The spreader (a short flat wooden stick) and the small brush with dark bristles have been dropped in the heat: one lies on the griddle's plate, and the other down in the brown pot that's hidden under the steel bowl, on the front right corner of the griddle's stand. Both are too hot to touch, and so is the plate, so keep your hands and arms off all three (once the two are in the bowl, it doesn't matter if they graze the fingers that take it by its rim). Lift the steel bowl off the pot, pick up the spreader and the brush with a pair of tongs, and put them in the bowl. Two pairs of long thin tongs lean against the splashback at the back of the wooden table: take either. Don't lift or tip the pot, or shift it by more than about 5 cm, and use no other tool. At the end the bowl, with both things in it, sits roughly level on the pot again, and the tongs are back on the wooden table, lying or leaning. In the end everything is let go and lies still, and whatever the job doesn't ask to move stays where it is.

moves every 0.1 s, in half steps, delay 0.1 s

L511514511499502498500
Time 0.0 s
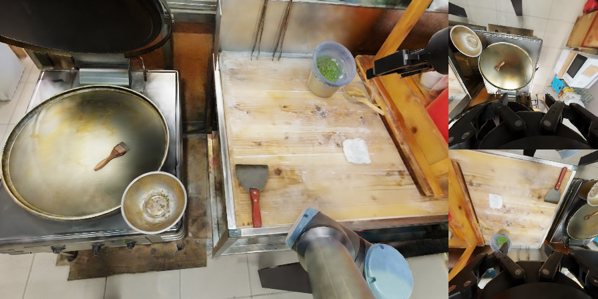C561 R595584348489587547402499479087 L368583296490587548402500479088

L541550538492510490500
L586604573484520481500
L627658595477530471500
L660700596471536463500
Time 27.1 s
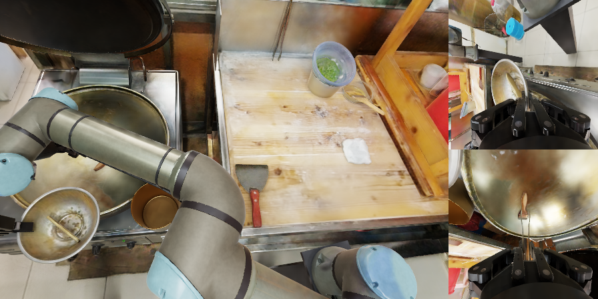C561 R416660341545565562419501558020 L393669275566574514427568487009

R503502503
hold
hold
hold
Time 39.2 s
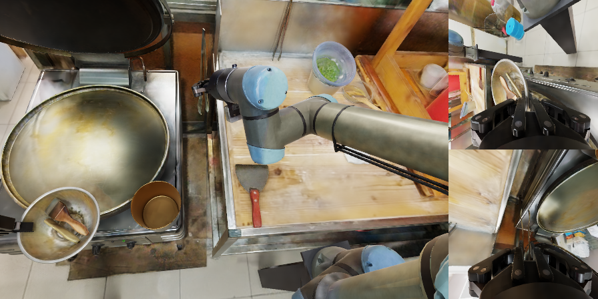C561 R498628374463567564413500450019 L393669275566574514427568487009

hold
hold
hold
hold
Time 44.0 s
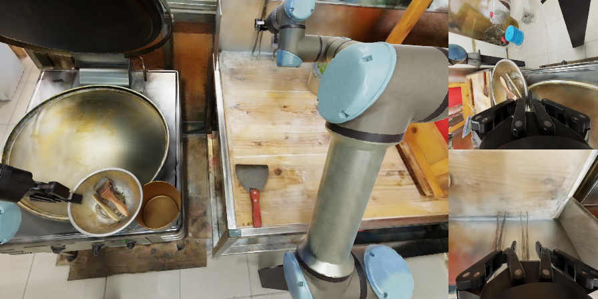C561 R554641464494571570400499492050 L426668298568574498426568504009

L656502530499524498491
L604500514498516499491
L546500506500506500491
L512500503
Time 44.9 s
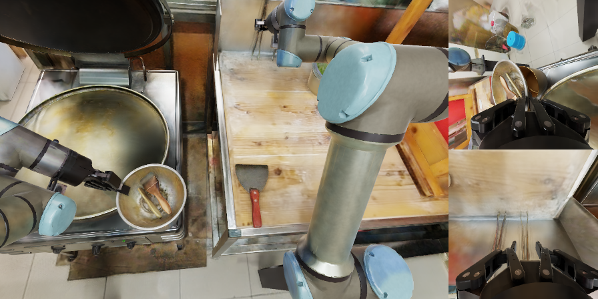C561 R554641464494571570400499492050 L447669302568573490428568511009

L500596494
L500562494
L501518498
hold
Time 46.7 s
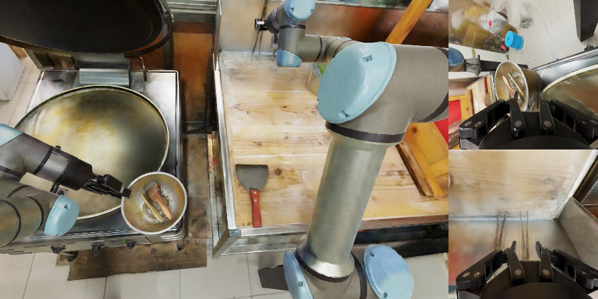C561 R554641464494571570400499492050 L442673302567573489428568511040

L462444502
L481472501
L494494500
hold
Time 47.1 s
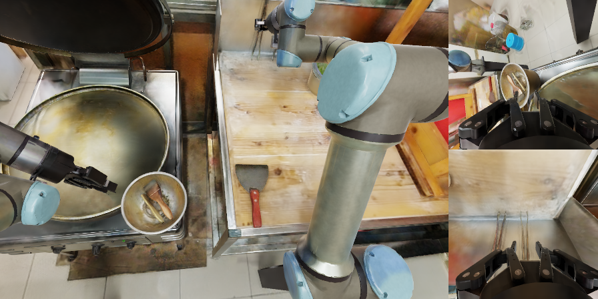C561 R554641464494571570400499492050 L437666303568573490428568511040

hold
hold
hold
hold
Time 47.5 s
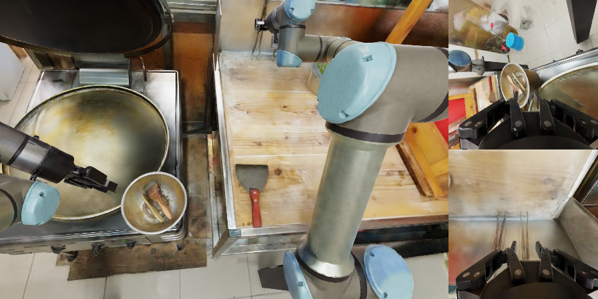C561 R554641464494571570400499492050 L437666303568573490428568511040

hold
hold
hold
hold
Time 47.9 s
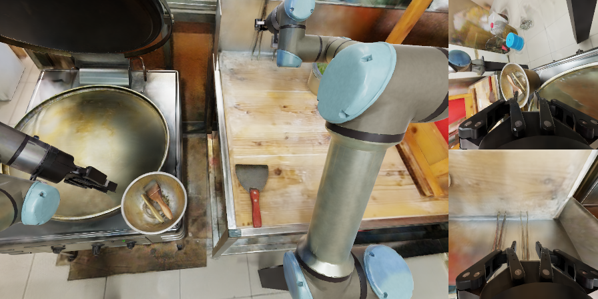C561 R554641464494571570400499492050 L437666303568573490428568511040

hold
hold
hold
hold
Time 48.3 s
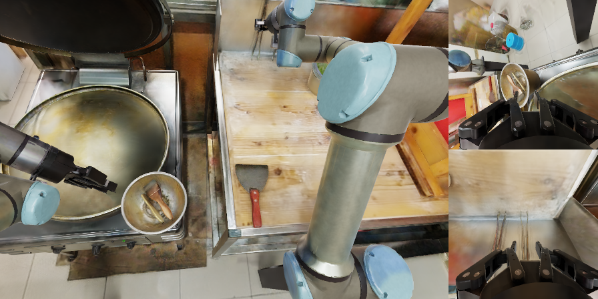C561 R554641464494571570400499492050 L437666303568573490428568511040

done
